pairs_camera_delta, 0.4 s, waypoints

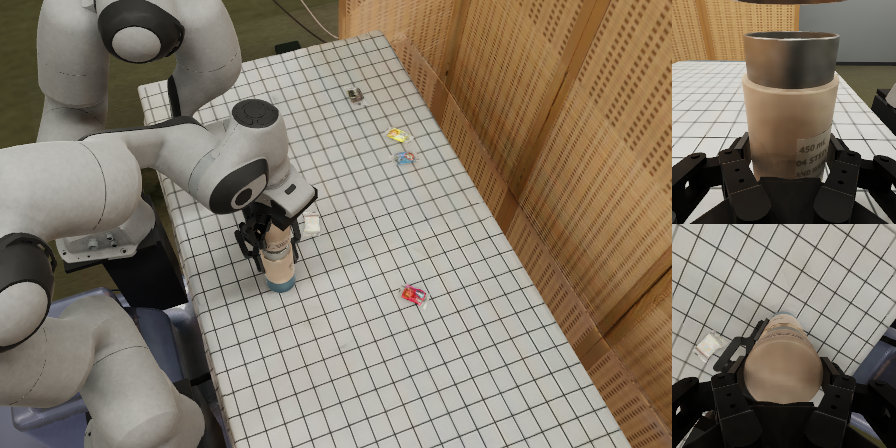R -120 14 1191, 0 55 84, -63 65 -42, 61. L -122 80 1299, 34 90 -27, -94 30 -19, 60. Camera 1218, 0 -54 -84

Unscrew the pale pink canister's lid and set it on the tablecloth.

R: position x=-1 y=-2 z=-1 rotation rx=+0.3 ry=-0.1 rz=-0.2 grip=-40 | L: position x=-1 y=+0 z=+0 rotation rx=+0.1 ry=-0.1 rz=+0.2 grip=-34
